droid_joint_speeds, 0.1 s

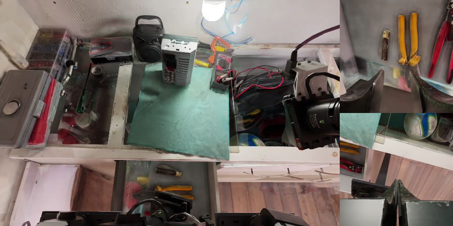R joints -12 66 65 -72 -9 -26, 200 -260 173, 32 9 -94, 27 -96 -1, 0. L joints -89 84 22 0 -18 14, 67 -5 -32, 33 -43 -84, -92 6 -39, 40. Camera 77 -7 568, 41 1 -91, 1 -100 0

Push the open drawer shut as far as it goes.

[0.00, 0.00, 0.00, 0.00, 0.00, 0.00, 1.00, -0.72, 0.00, 0.33, -0.75, -0.19, -0.76, 0.63]
